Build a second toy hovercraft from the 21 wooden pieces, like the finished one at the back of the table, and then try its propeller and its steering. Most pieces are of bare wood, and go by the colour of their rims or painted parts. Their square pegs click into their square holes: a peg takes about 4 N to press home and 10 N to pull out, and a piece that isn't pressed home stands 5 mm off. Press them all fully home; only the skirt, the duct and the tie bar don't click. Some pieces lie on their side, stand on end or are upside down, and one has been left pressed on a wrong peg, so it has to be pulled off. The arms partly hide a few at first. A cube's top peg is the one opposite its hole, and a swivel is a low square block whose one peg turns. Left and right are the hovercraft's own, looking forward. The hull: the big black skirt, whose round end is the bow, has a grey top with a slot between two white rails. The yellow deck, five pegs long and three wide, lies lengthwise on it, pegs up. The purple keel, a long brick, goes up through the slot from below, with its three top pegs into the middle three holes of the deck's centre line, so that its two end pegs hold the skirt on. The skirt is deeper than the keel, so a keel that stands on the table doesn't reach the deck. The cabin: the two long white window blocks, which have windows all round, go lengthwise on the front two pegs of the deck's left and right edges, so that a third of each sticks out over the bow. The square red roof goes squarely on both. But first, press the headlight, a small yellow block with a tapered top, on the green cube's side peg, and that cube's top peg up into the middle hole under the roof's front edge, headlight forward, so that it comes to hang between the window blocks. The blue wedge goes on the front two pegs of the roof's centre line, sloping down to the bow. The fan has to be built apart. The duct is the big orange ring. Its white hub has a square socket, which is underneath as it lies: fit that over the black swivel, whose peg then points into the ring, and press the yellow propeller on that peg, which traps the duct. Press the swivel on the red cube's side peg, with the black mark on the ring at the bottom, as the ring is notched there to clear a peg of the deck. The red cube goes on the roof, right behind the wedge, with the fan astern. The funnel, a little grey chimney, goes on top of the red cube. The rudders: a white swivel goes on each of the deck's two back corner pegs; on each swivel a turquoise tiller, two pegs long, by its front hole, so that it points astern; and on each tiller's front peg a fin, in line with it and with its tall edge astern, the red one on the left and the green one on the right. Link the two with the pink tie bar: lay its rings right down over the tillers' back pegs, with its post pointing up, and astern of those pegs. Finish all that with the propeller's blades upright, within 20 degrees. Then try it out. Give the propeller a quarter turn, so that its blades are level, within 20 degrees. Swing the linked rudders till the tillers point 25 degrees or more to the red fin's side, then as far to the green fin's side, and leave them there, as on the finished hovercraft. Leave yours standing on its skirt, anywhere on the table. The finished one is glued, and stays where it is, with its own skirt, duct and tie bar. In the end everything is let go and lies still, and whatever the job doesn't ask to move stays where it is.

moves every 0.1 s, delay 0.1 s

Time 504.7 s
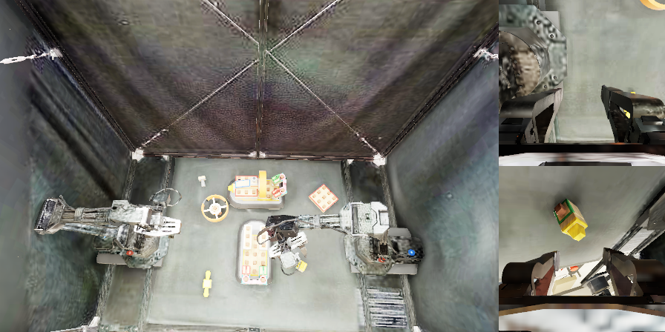C564 R547781286554571455583463541052 L423759305501600500400501503045

R495497501488481507500
R495496501487481507500
R496497501487481507500
R496498501487482507500
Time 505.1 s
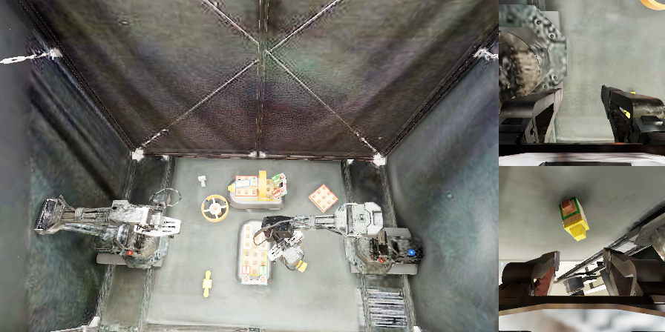C564 R546781286559568457573477564052 L423759305501600500400501503045

R496499500487482507500
R496501501486482506500
R496503501486482506500
R498507499491488504500
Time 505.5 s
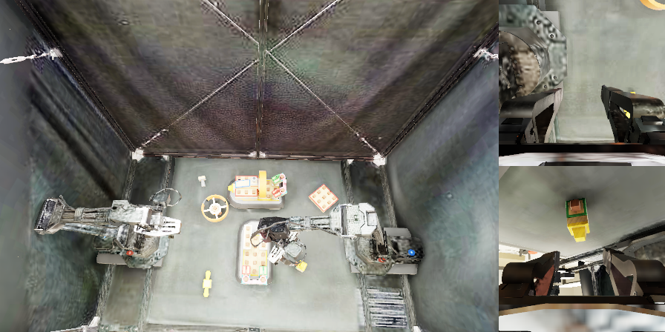C564 R546782287564565458559494581052 L423759305501600500400501503045

R500509497496494502500
R500510497498497502500
R502509497
R504509497
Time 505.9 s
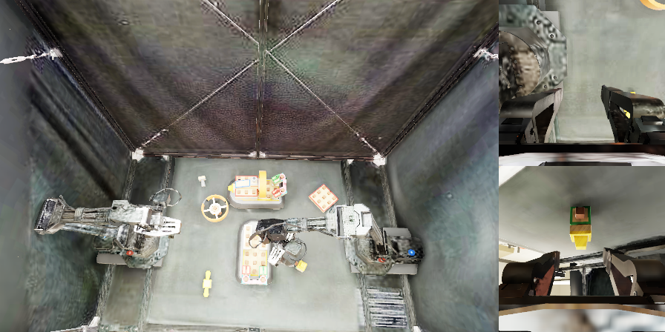C564 R546786287564565459555499584052 L423759305501600500400501503045

R503507497
R503506497
R503506497
R503505497
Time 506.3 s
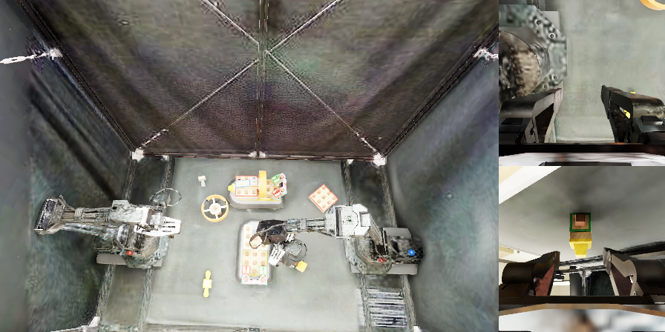C564 R546789286564565459555499584052 L423759305501600500400501503045

R503503497
R502500498
R501499498
R501498498
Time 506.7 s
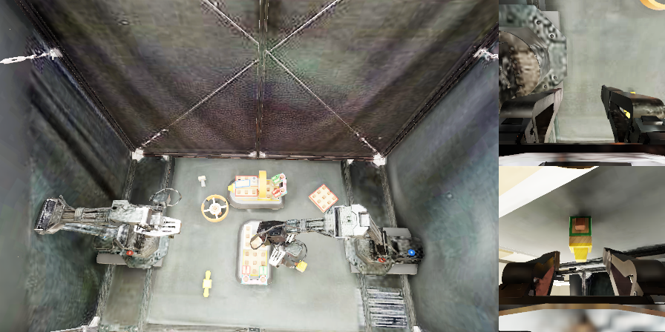C564 R547790286564565459555499584052 L423759305501600500400501503045

R501498498
R501498498
hold
hold
hold
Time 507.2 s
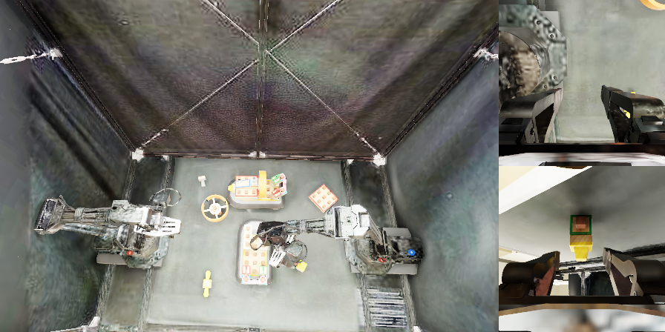C564 R547790286565565460554499584052 L423759305501600500400501503045

hold
R501501499499499500500
R502503498
R503506498
R503509498
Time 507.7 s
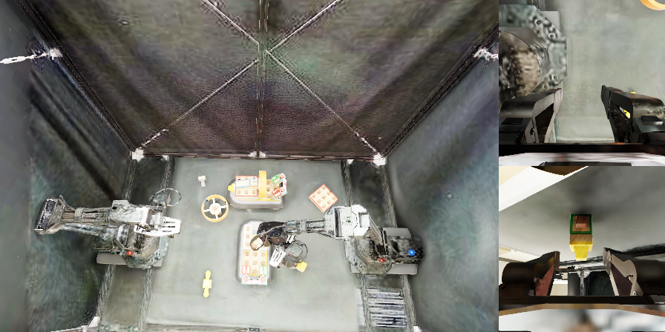C564 R548790285565564460553500585052 L423759305501600500400501503045

R503508498
R503508499
R503508498
R502507499
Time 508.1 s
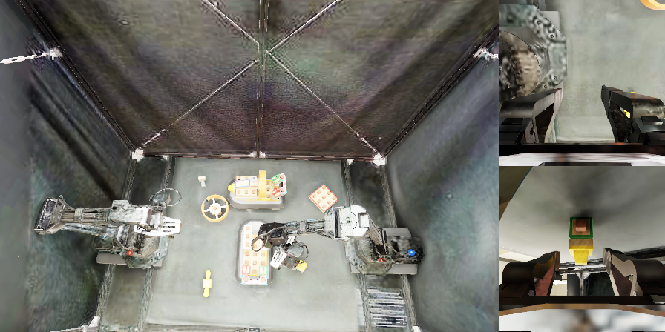C564 R549793285565564460553500585052 L423759305501600500400501503045

R503508498
R503509498
R502508498
R503508498
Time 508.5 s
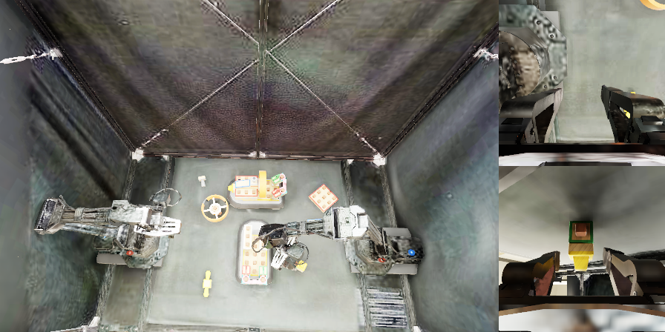C564 R549795284565564460553500585052 L423759305501600500400501503045

R503508498
R503507498
R503508498
R503509498
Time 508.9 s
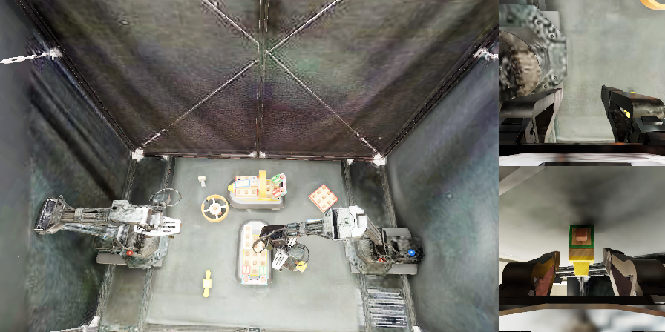C564 R550797284565564460553500585052 L423759305501600500400501503045

R502507499
R502507499
R503509498
R503508498
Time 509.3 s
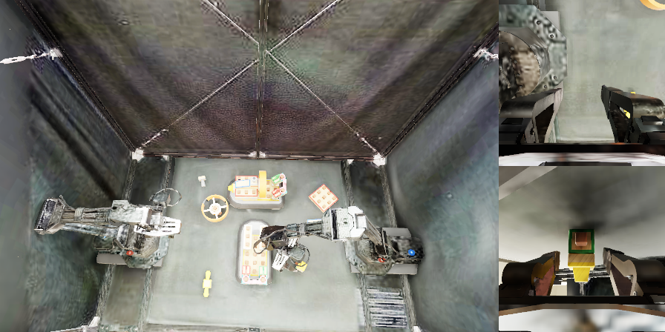C564 R551799283565564460553500585052 L423759305501600500400501503045

R503508498
R504509498
R503508499
R502505499
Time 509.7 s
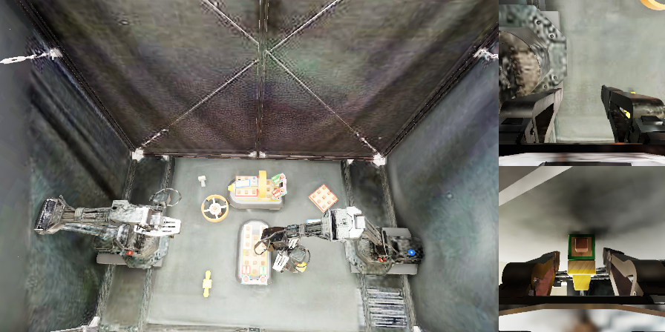C564 R552801283565564460553500585052 L423759305501600500400501503045

R501503499
R501503500
R501503500
R501502500
hold
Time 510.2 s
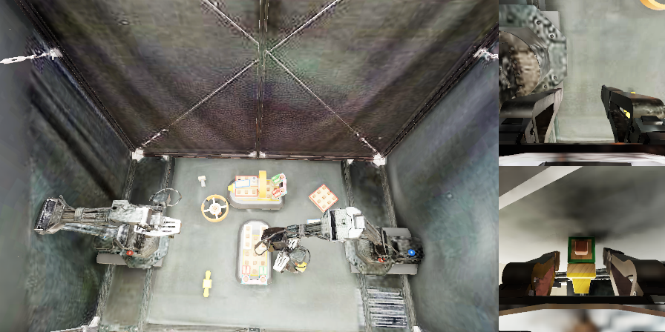C564 R552801283565564460553500585052 L423759305501600500400501503045

hold
R500501500500500500460
R500500500500500500460
R500500500500500500460
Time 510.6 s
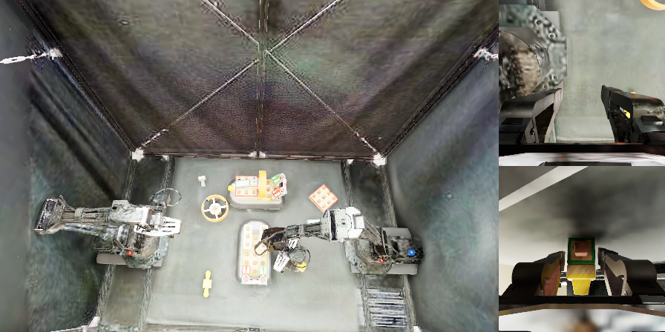C564 R552802283565564460553500585030 L423759305501600500400501503045

R500500500500500500470
R500500500500500500470
R500500500500500500470
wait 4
R500481500
R500461500
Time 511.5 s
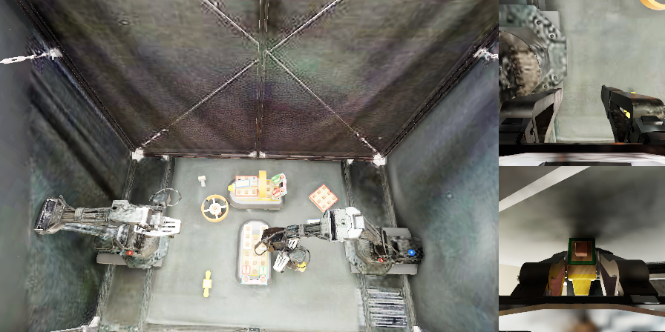C564 R552801283566564460553499585030 L423759305501600500400501503045

R503461506508500500490
R506472511515501501490
R508488516520502502490
R510496518522502502490
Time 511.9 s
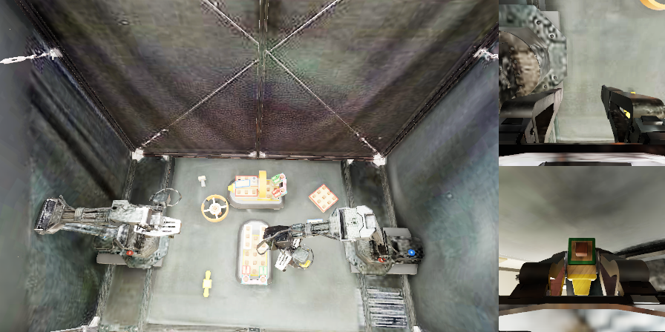C564 R554791285565568468554488583030 L423759305501600500400501503045

R509502520523502503490
R508504521523501504490
R507504522522501505490
R506504523522501506490
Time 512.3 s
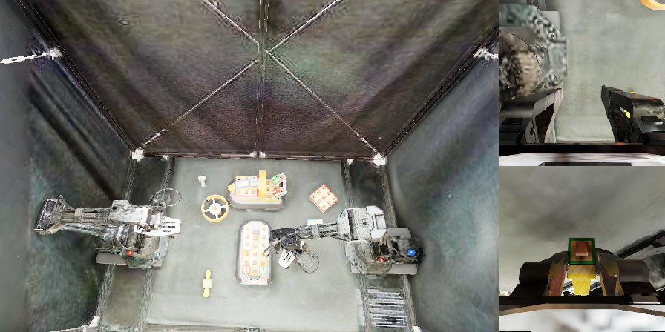C564 R557794292562577486557468575030 L423759305501600500400501503045

R506503523522502507490
R505502524522501508490
R502501524521501510490
R501501524521501510490
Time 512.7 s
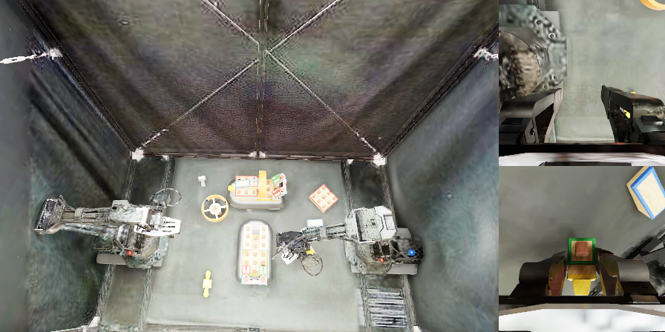C564 R559795300555584505563455563030 L423759305501600500400501503045

R500499524520501511490
R499498524520500512490
R497497524519500514490
R496497523518499515490
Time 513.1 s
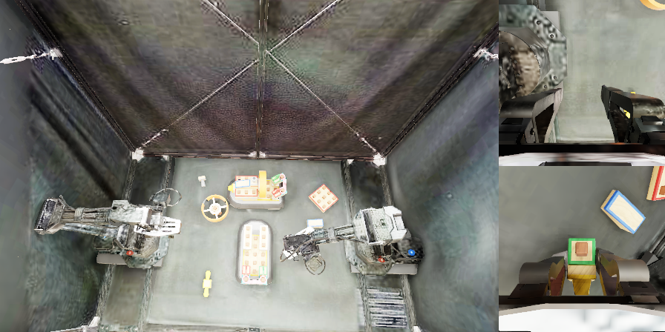C564 R559796309543587525571451550031 L423759305501600500400501503045

R494496522517499516490
R492495521517498516490
R491493519515498517490
R490493518514497518490
